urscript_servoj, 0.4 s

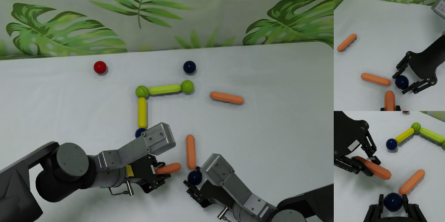R joints 65 53 -129 -126 65 -7 -46, 303 -43 40, 60 51 -62, 64 -77 0, 35. L joints -41 56 73 -116 -37 36 -25, 322 30 69, 13 -63 -76, -98 -20 0, 21. Camera 115 49 830, 42 -6 -91, -14 -99 0
servoj([1.1360, 0.9199, -2.2531, -2.1904, 1.1423, -0.1257, -0.7966]) # right
rq_move(128) # right
servoj([-0.7163, 0.9848, 1.2725, -2.0298, -0.6460, 0.6203, -0.4439]) # left
rq_move(178) # left

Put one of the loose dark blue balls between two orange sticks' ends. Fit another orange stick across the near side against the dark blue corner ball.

servoj([1.0663, 0.9131, -2.2130, -2.1462, 1.1147, -0.1248, -0.7804]) # right
rq_move(153) # right
servoj([-0.7524, 0.9772, 1.2993, -1.9926, -0.5935, 0.5707, -0.5404]) # left
rq_move(201) # left
